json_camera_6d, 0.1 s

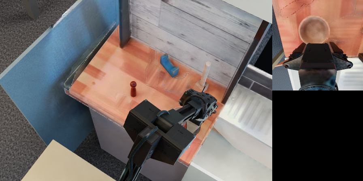R 149 92 924, 0 43 91, 54 -76 35, 51. Camera 897, 0 -43 -90
{"arm": {"position": [0.149, 0.092, 0.924], "rotation": [-0.840, -0.489, 0.234, 0.542, -0.762, 0.355], "gripper": 0.051}}

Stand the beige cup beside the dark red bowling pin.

{"arm": {"position": [0.150, 0.092, 0.922], "rotation": [-0.841, -0.489, 0.234, 0.542, -0.762, 0.354], "gripper": 0.051}}
